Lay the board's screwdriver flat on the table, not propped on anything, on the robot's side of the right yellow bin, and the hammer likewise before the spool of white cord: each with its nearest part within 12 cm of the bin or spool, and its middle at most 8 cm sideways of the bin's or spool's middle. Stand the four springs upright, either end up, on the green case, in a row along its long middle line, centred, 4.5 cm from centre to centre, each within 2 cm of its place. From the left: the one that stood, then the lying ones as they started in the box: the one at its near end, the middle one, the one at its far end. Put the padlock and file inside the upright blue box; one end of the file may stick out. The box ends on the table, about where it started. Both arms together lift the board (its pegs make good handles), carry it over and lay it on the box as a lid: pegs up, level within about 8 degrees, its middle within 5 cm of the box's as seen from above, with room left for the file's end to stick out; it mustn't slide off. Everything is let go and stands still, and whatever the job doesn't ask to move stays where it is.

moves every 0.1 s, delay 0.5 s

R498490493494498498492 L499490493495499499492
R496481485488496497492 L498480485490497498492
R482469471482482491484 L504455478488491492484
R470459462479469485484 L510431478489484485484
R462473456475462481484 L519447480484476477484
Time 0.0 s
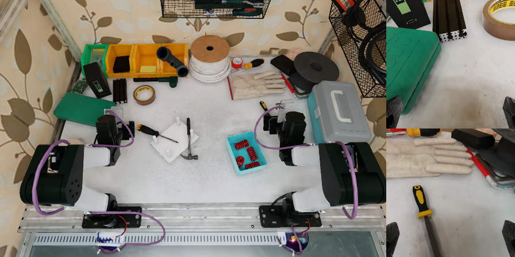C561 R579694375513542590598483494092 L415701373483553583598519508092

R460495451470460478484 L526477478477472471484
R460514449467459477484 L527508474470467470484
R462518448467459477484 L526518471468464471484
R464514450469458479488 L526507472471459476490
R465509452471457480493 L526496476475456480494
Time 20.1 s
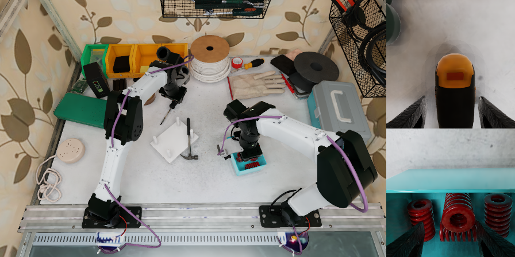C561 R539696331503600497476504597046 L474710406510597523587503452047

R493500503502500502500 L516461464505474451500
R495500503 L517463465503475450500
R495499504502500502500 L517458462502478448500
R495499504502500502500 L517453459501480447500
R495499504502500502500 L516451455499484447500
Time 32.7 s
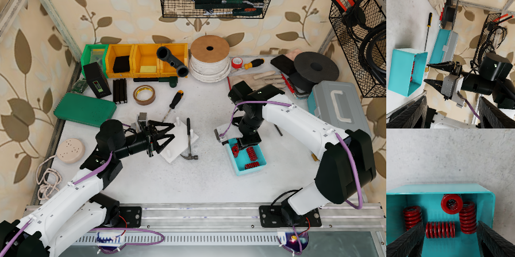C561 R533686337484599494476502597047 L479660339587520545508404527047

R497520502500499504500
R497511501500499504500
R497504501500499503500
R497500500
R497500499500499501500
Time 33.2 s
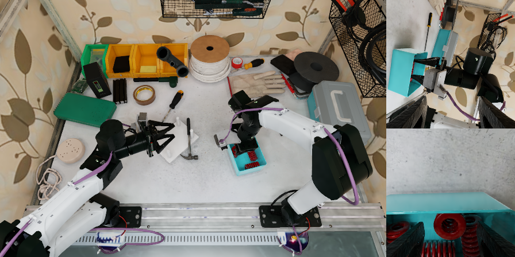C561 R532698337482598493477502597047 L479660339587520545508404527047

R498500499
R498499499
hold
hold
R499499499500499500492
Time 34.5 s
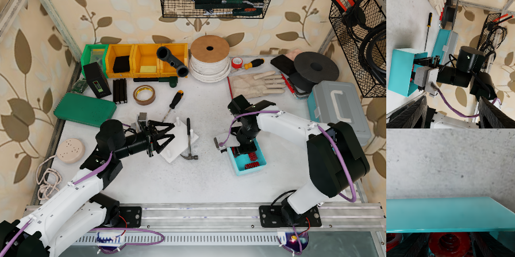C561 R532702337482598494477502597033 L479660339587520545508404527047

hold
hold
hold
R499493499
R499487499
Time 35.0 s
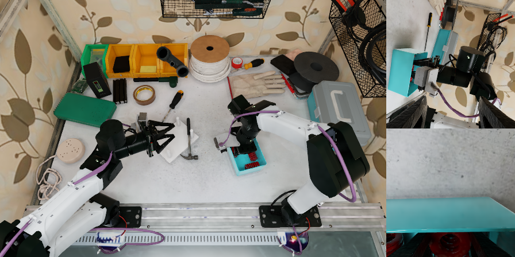C561 R532702337482598494477502597029 L479660339587520545508404527047

R500477499
R500467501
R501454502
R502447502
R504449499
R505454497
R506468495
R506478495
R505484497
R504485499
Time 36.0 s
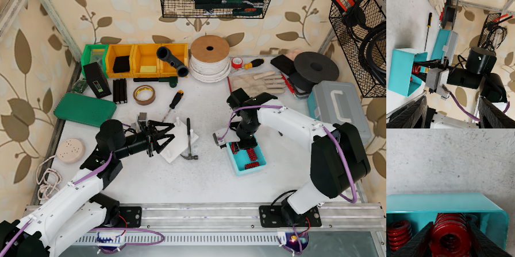C561 R531693338482598493476503597029 L479660339587520545508404527047

R502486501503500502490
R500490502503500502490
R500494502
R499496503
R499496503
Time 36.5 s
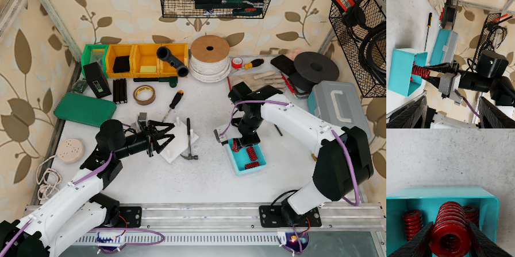C561 R532686336483598491476504597029 L479660339587520545508404527047

R499496503
R499496503
R499496503
R499497503
R500497502
R500498502
R500498502
R500499502
R500499502
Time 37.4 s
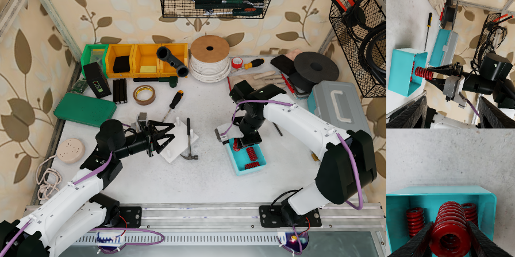C561 R532684336482598493475503597029 L479660339587520545508404527047

hold
hold
R500499502
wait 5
R493477497501504506490
R487454493502507511490
R475451500507516523490
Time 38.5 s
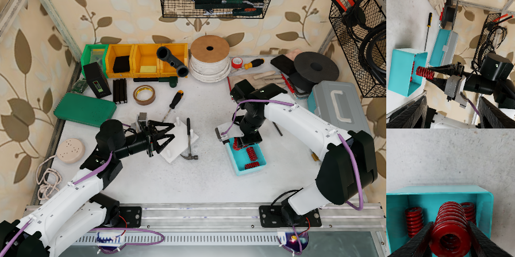C561 R532683337482598494476502597029 L479660339587520545508404527047

R466460505510523532490
R464478505508527537490
R461487509507528539490
R459486513505527542490
R457480515506525545490
R456473514506520549490
R455468513505516551490
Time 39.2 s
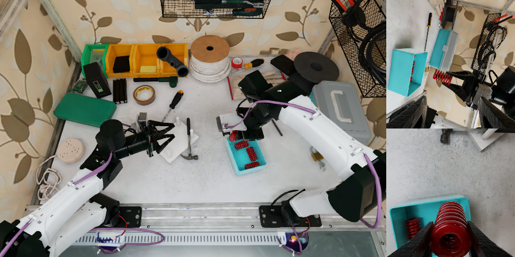C561 R528669337463593509489487599029 L479660339587520545508404527047

R457463512505511554490
R458458510505507556490
R459460507503501556490
R460460505502497556490
R463462501502493556490
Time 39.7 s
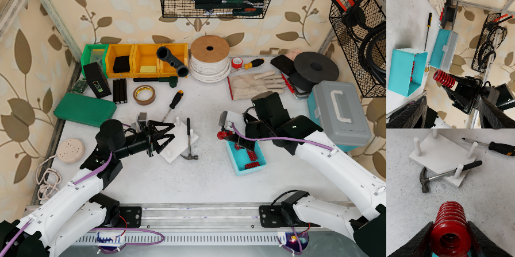C561 R519667337434568532528483595029 L479660339587520545508404527047

R465468498500490556490
R463474503499491552490
R460476509499494549490
R459487510497495537490
R459499509496497525490
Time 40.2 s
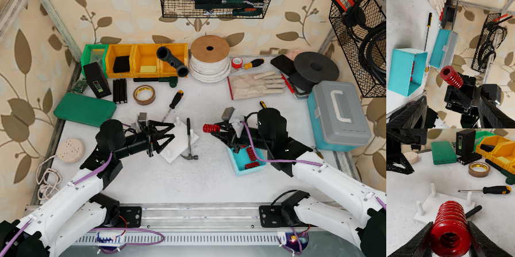C561 R509662341413529541543501590029 L479660339587520545508404527047

R471498504497498518490
R484483502502500514490
R499469498507502514490
R504473495507502513490
R505481495505502510490
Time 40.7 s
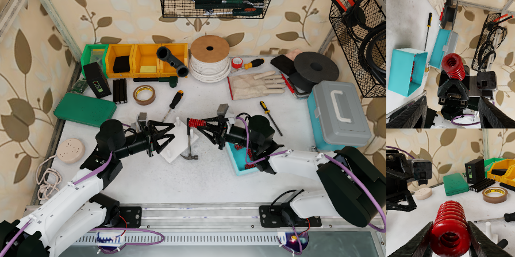C561 R497664345407503536536521591029 L479660339587520545508404527047

R504487495504501508490
R504492495503501506490
R503494496502501505490
R503497496501501504490
R503498496501502504490
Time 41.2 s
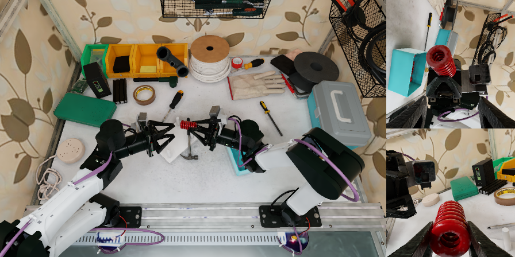C561 R491665345406496534531527591029 L479660339587520545508404526047

R503498496501502504490
R503498496501502504490
R503498496501501504490
R503498496501501503490
R503498496501501503490
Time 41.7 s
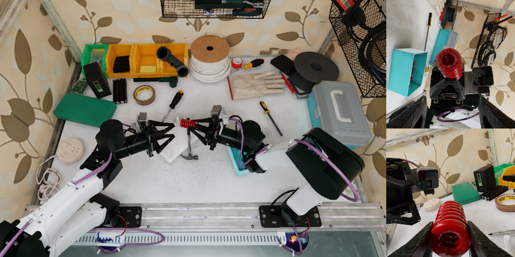C561 R492663345406492534531527591029 L479660339587520545508404526047

R503499496501501503490
R503499496501501503490
R503499496501501503490
R502499496501501503490
R503499496501501503490 L508495512501496491500
R502498497501502503490 L516490524502492483500
R502497497501501503490 L526490529501492483500
R502497498501501503490 L530494528500494487500
R501497497501501503490 L526495520500496492500
R501497497501501503490 L523487515503497494500
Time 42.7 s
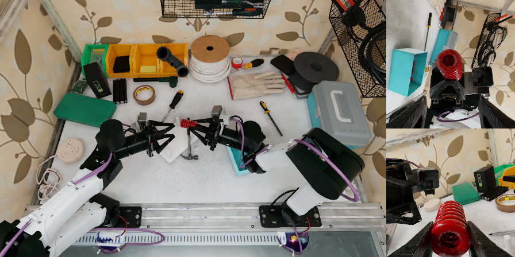C561 R492663345406492534530527591029 L479659339587519545508404526047

R501497497501501503490 L515486510503498496500
R501498497501501503490 L508491505501499497500
R501499497 L500499498500501499500
R501500497 L497508493499504500500
R500501497 L497509493499504501500
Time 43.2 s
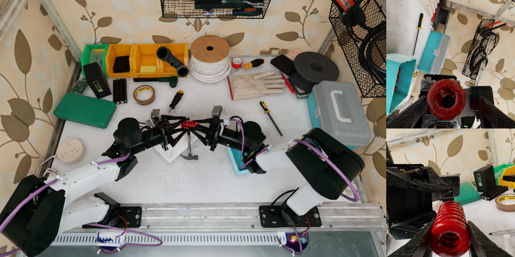C561 R492663345406492534531527591029 L490662347587512547497404529047

R500501498 L497509493499503501500
R500502498 L497510494
R500502498 L497510495
R500502498 L497510496
R500502498 L497510496
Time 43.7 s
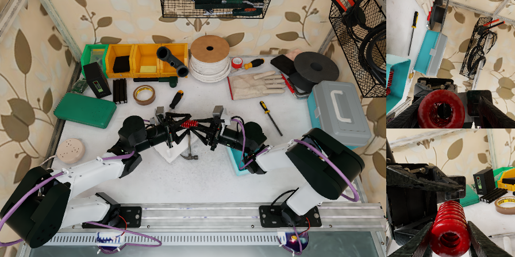C561 R492662345407490534531526591029 L493661348588511547496404528047

R500502498 L497510496
R500502498 L497510496
R499502499 L496510496
L497510496
L498506497
L499503498
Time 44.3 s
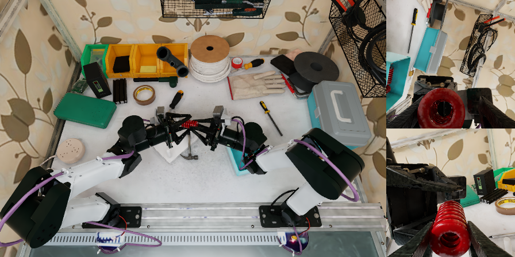C561 R492662344407490534531526592029 L493660347589510545497404528047

L499502499
L499502499
L499503499
L499503499
L499502499
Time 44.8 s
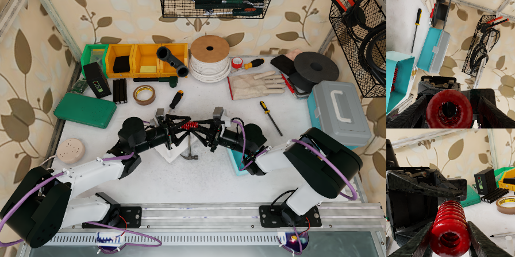C561 R492663344407489534531527591029 L492662347589511545498404529047

L499503499
L499503499
L499503498
L499503499
L499503499499501500492
L499503498499501500492
L499503499499500500484
L499504499499500501484
L499504499499500501484
R500502500 L499503500499500501484
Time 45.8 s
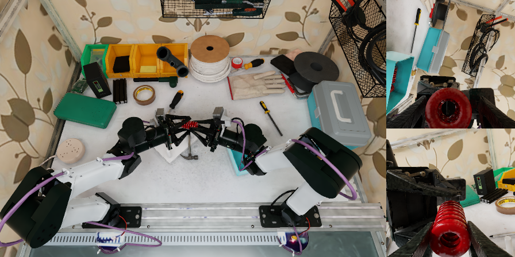C561 R492663344407489535531527591029 L492662347589511545497404529046

R500502500 L499502500499500500492
R500502500 L499502500499500500492
R500502500 L499502500499499500492
R500502500 L499502500
L499503500
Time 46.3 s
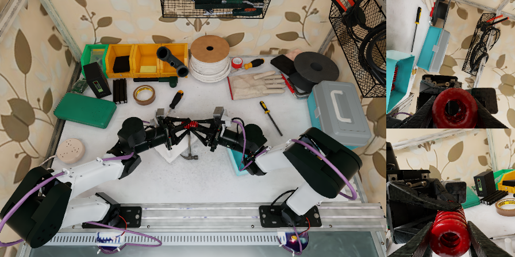C561 R492662344407488535531526592029 L492662346589511544498404529030

R500502500 L499503500
L499502500
L499502500
L499502500
L499502500
L499502500
L499502500
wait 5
R500499501500500500533
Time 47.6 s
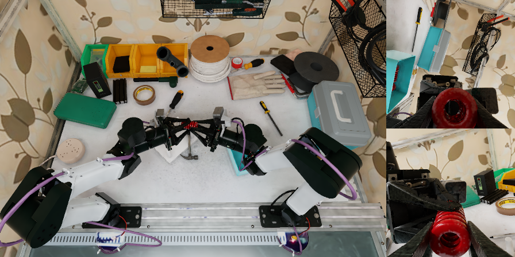C561 R492663344407489535531526591029 L492663346589511544498404529030

R500499501500500500533
R500499501501500500526
R500497500
R501496500
R500496500
R501496500
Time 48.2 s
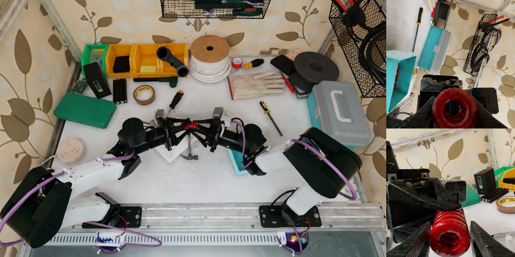C561 R492663344407490534531527591047 L492663346589512544498405530030

R515504494498499498500
R530512489494498495500
R551536482478506482500
R564555479463514471500
R558541477460517468500 L489491501501502503490
R552530480459518467500 L478484503501503506490
R550535480455520462500 L451488513506495516490
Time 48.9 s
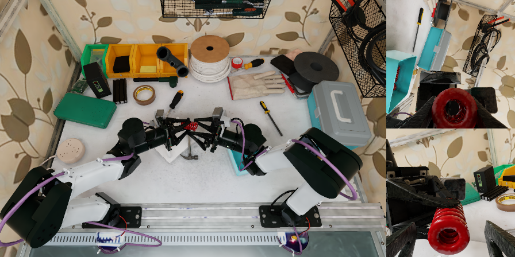C561 R493665344407492535531528591061 L492663346589512545498405530030

R552527478455521460500 L432492521512488524490
R555525473455520456500 L417504528515479533490
R558529469454519453500 L408516531513474539490
R560533468455518450500 L409527532508475542490
R560534466456516449500 L408530532504478543490
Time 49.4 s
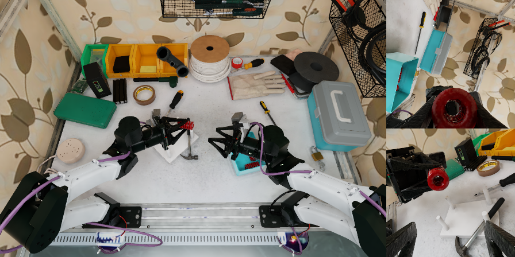C561 R510667337412519544548542577061 L487662348587514547499405530029

R558531467461513449500 L409525529502481543490
R556525469465511451500 L410521527500483543490
R553518472469509452500 L411515525497486544490
R551511476472507453500 L411511525495487544490
R545510481476505455500 L410510524491489544490
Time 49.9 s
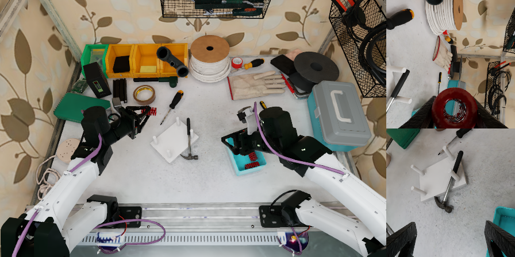C561 R524667334439567542578542546061 L454662361559530575526405518029

R541510486478503457500 L410511523487490543490
R530527491482502465500 L410512521482492541490
R522543495486501473500 L410511520479494540490
R515543495491501483500 L410510520476495538490
R510539494495500490500 L411509519474495537490
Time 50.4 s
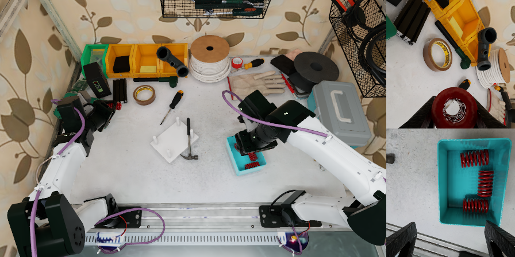C561 R538673327489598513596508526061 L419669373518550584561427530029

R505523497498500494500 L415511524476496533490
R504512499499499496500 L418512527478496529490
R504506499499499496500 L432519531487498521490
R505506498498499495500 L445523533495499514490
R506505497498500495500 L466523524499501507490
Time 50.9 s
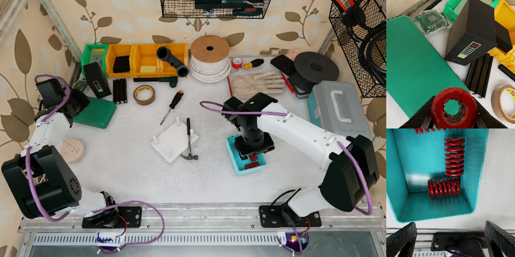C561 R546684325522597493595481526061 L385673383482566573580467549029

R506505497498500495500 L479518520501502504490
R506505497498499495500 L488503514502502503490
R506505497498499495500 L491492511503502503490
R506505497498499495500 L496496505501502501490
R506506497498500495500 L500505499499502499490
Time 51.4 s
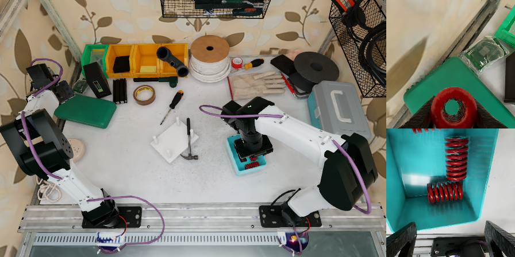C561 R545687325522597493595481526061 L360681395461570560583498556029

R506506497498500495500 L500507498
R505505497498500496500 L500507498
R504504497498500496500 L500507498
R504504497498500496500 L500506498
R504504497498500496500 L499507498
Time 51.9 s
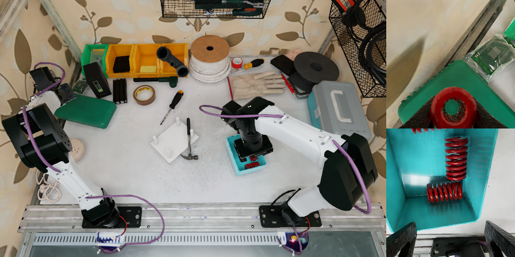C561 R546687325522597493595480526061 L357688398460570559583500556029

R504504497498500496500 L499506498
R504504497498500497500 L499506498
R504503497498499497500 L500506498
R503502497 L500506498
R503501498 L500506498
R503501498 L500506498
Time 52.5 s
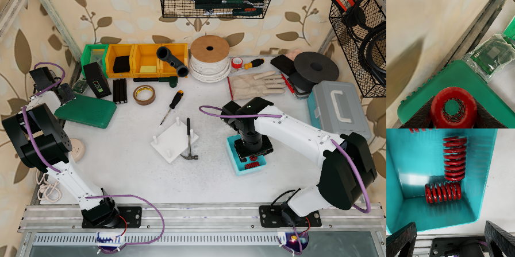C561 R546687325523597493594480526061 L357688398461570559583500555029

R503501498 L500506498
R503501498 L500506498
R503501498 L500505498
R502501498 L500504498
R502500498 L501502499
R501500498
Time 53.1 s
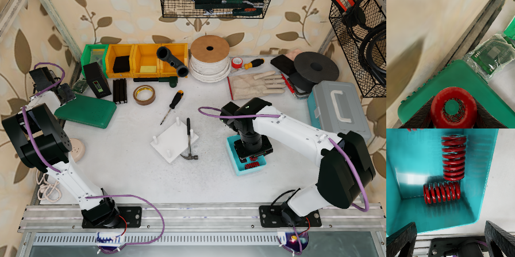C561 R546688325525597492594478526061 L357688398461571559583500555029

R501500498
R501500498
R501500498
R501499498
R501499498
R501499498
R501499498
R501499498
R499511498496500503500 L503507501500497500490
R496522497493499507500 L505513503500494500490
R496532498494500507500 L505518503500495500490
R493535502496501507500 L503517504501496501490
R492533506500501507500 L501508504502497501490
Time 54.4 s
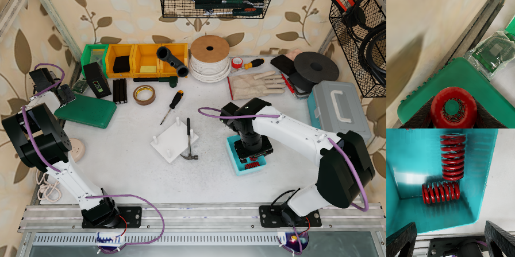C561 R547688325526596492594477527061 L356689398462571559584500555029

R491531508501501506500 L498500503503497502490
R493528505501501505500 L496500500502498501490
R495525503500501504500 L493500499501499500490
R495517502499502505500 L494500498
R495509501499502505500 L497500500
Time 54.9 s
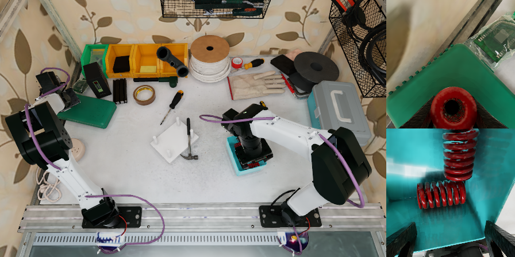C561 R548697322526595485593479530061 L358695397462574556583500556029

R492504502500502508500 L496500499
R490500503501502512500 L496500499
R489500503501502513500 L496500499
R488500503501502514500 L496500499
R488499503500502513500 L496500499
